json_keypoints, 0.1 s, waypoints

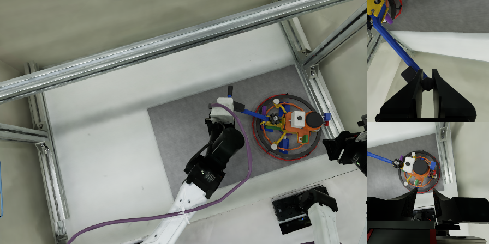R 190 -389 211, 74 -8 -66, -15 -99 -5, 45. L 342 -105 196, 72 -49 -50, 38 87 -30, 16. Camera 233 70 956, 18 -5 -98, -28 -96 0
{"right": {"points": [100.8, -379.7, 290.4, 195.0, -357.1, 212.5, 185.2, -421.0, 209.1]}, "left": {"points": [256.0, -46.5, 255.9, 349.2, -89.3, 190.9, 335.5, -120.6, 201.8]}}

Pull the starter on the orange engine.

{"right": {"points": [101.4, -380.1, 291.1, 195.0, -357.4, 212.4, 185.3, -421.7, 209.2]}, "left": {"points": [260.2, -55.9, 257.0, 353.6, -102.1, 196.7, 346.3, -120.2, 202.6]}}
